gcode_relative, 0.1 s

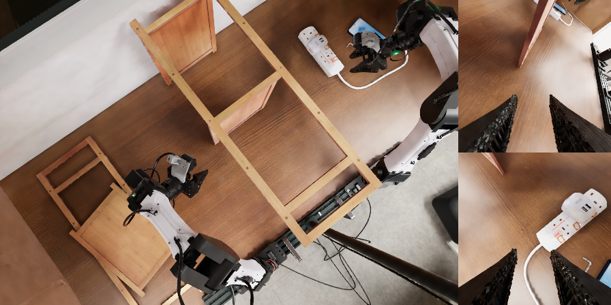R 359 -409 112, 28 51 -81, 75 -65 -14, 48. L 379 211 93, 4 -80 -60, -86 -33 38, 51. Camera 293 165 950, 8 -7 -99, -59 -80 1

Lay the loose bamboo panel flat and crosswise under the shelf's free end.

T1 G91 G1 X3.6 Y11.5 Z1.6 A1.3 B-0.8 C1.8 S48.5
T2 G91 G1 X-3.7 Y5.9 Z0.2 A1.2 B1.2 C1.7 S52.0
